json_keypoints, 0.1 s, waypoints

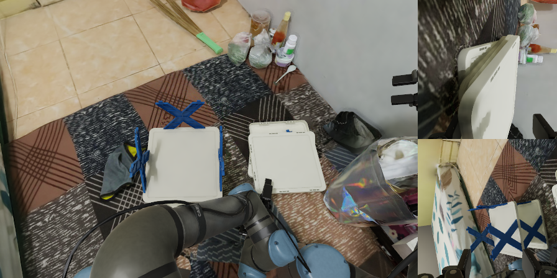R 322 -427 526, 31 81 -50, -18 -46 -87, 57. L 262 -230 79, 88 -36 -32, 33 -5 94, 76. Camera 27 -3 943, 46 -4 -89, -9 -100 0
{"right": {"points": [284.6, -523.7, 586.2, 329.0, -408.7, 559.8, 315.0, -444.5, 493.0]}, "left": {"points": [157.4, -187.0, 117.7, 278.2, -232.4, 124.0, 246.5, -227.7, 33.3]}}

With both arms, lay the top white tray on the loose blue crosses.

{"right": {"points": [284.5, -523.3, 586.7, 328.6, -408.3, 559.8, 314.9, -444.7, 492.9]}, "left": {"points": [129.1, -174.5, 147.1, 249.5, -220.6, 153.4, 218.0, -216.2, 63.3]}}
